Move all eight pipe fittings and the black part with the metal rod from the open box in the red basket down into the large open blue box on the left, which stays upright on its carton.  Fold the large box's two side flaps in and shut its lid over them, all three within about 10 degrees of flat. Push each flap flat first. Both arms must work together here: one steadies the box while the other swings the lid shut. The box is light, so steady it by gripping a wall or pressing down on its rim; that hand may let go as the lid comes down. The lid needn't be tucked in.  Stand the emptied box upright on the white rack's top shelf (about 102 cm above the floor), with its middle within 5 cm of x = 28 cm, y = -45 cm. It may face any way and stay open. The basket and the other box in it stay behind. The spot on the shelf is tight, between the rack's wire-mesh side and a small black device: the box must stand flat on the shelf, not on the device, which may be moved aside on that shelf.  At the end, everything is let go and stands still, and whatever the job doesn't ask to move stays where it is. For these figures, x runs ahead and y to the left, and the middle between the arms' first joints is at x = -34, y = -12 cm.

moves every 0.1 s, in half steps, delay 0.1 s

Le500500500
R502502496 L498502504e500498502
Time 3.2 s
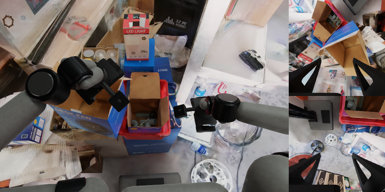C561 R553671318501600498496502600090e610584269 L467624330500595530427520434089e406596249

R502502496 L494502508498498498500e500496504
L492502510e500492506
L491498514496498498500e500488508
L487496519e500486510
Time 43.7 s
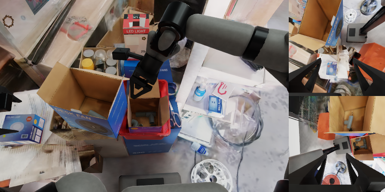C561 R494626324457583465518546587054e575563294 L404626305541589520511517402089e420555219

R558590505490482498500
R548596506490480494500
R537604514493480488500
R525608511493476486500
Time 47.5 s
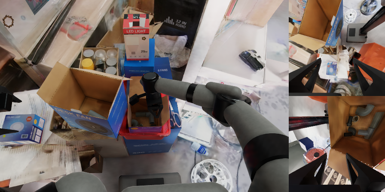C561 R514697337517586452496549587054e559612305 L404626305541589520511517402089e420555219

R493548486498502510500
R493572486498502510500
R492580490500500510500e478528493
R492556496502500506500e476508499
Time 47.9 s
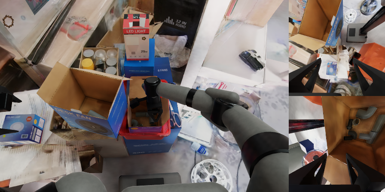C561 R514706335511586450496550586054e558617304 L404626305541589520511517402089e420555219

R480548495502496506500
R476558499504496504500
R484550493
R486546489500502500500
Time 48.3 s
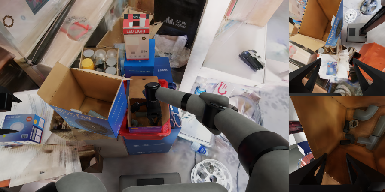C561 R512717333509586450496550586054e553621303 L404626305541589520511517402089e420555219

R486542501502502498500
R486538499502502496500e446506495
R488536491e452504496
R490528498502498498500
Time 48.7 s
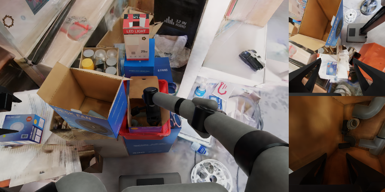C561 R512725333510586450500550586054e546625302 L404626305541589520511517402089e420555219

R494524498
R492522496502498498500
R496514502
R498510504502496500500
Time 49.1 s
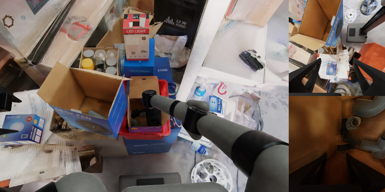C561 R513730332513586450502550586054e540625301 L404626305541589520511517402089e420555219

R500508506
R502510504502496500500
R502510502502496498500
R502510502
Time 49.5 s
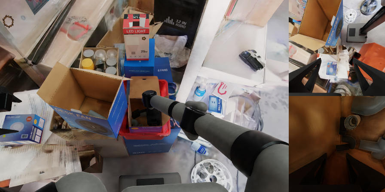C561 R514731332514586450501550587054e538626301 L404626305541589520511517402089e420555219

R498506500
R496504500
hold
R496502502
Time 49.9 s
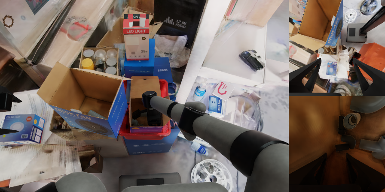C561 R515732332515586451502550587054e537626300 L404626305541589520511517402089e420555219

hold
hold
hold
hold
hold
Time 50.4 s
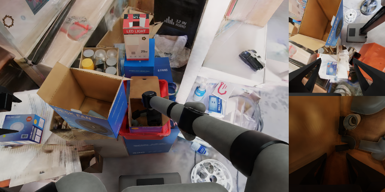C561 R514732332515586451501550587054e537626300 L404626305541589520511517402089e420555219

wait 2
R500508496502498498500
R500518492504498498500
R501522488
R501520488
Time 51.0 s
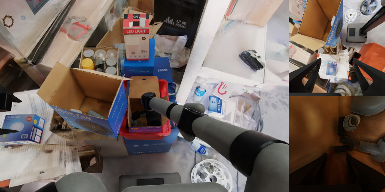C561 R514734332516587453500548588054e536627300 L404626305541589520511517402089e420555219

R498520490
R497524488
R499524488
R497522486
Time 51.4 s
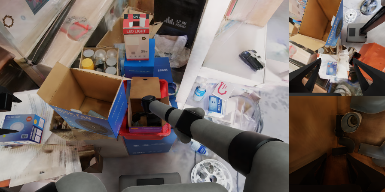C561 R515739332517588455500546589054e536630299 L404626305541589520511517402089e420555219

R495520488494500504500
R493518486494500504500
R495512486
R498508490
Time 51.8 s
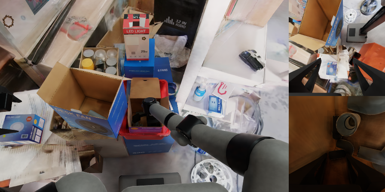C561 R514742332516587454500546589054e537636296 L404626305541589520511517402089e420555219

R500508494498500500500
R502508496e492504498
R502508500e492504498
R502508502502498498500
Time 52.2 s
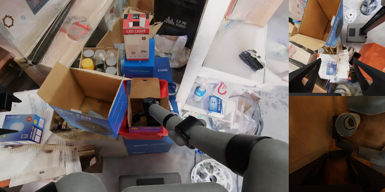C561 R514742333516587454500547588053e536637296 L404626305541589520511517402089e420555219

R502510498
R502510490498500500492
R503508484496502502492
R503508482494502500485
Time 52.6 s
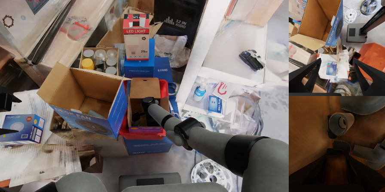C561 R514742335517588457499544590048e535638295 L404626305541589520511517402089e420555219

R507506484494502500485
R503506482494502500485e500498502
R504502494498500500485
R502502498500500500485
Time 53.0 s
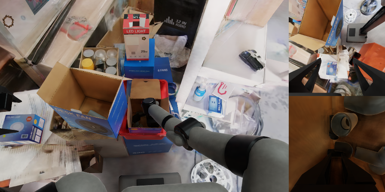C561 R515743333517587455499546589024e535638295 L404626305541589520511517402089e420555219

R502500500500500500488
R502500500500500500491
R502500500500500500494
hold
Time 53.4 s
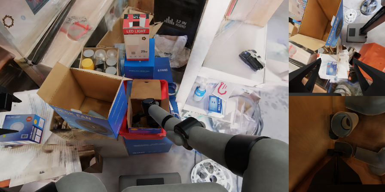C561 R515743333517587454499547589001e535638295 L404626305541589520511517402089e420555219

hold
hold
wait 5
Re513522485
Re519542469
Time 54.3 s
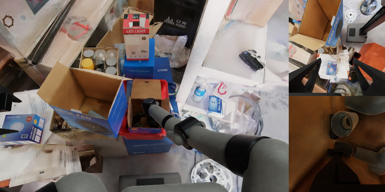C561 R515743333517588455499546589000e535638295 L404626305541589520511517402089e420555219

R500500494
R504502492
hold
hold
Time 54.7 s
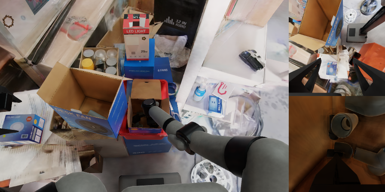C561 R515743333517587455498546589000e537642293 L404626305541589520511517402089e420555219

hold
hold
hold
hold
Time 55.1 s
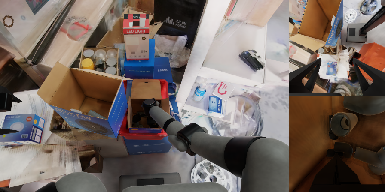C561 R515743333516587454499547588000e538643292 L404626305541589520511517402089e420555219

hold
hold
R510480504502500498500 L522488511500504506465
R520460509504500496500 L541478520500510510465
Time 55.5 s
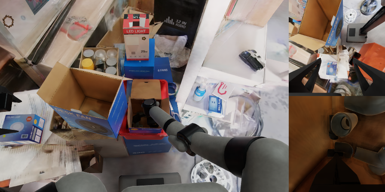C561 R515742332517587454499546589000e540643291 L405626305540589520511517402082e420555219

R510450504510510504500e582504494 L570468535499516518478
R496448502516522511500e586502492 L580470538497516524500
R494440504523512513500 L600472543497520528500
R496432510527506515500 L606472547499520530500
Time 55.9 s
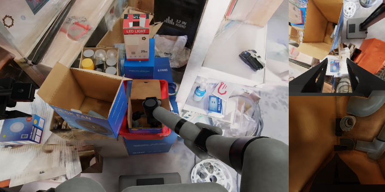C561 R514732333510591461504539592000e554645289 L417621312529594516501516401052e420554218

R502430506525496515500 L614474547501520530500
R504430508523492515500e580466504 L612478545501518530500
R506422510523494515500e576454510 L614484545503518528500
R511408523525500515500 L618488546505518526500
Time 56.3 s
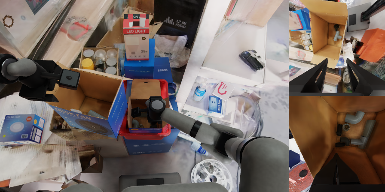C561 R511718332499597476497524597000e570643286 L438616321509599514487515402052e417556226

R521396523517500513500 L618492544505516524500
R530396509508496508500e565430515 L620494542507514522500
R556400493498492502500e573412515 L620504540509512520500
R575406486496488498500 L622512536509510518500e538506620
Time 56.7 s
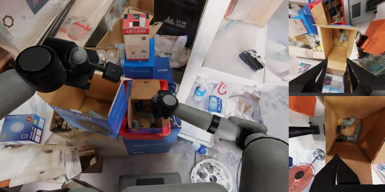C561 R515698333492598484494515599000e584633287 L459615330492598519478516404052e414561246

R591428472492490496500 L621532528507506512500e557492611
R598444467494492498500 L613528533514504511500
R605446479502496498500e582408454 L601548529512500501500
R607448485508498496500e577394448 L588586510502496494500
